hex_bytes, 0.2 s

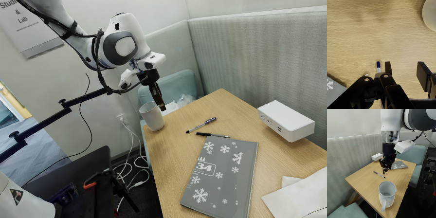R -134 321 603, -1 100 0, -14 0 99, 38. Camera 472, -19 48 86, 93 37 0

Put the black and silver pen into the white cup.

71D75486080E80092E946
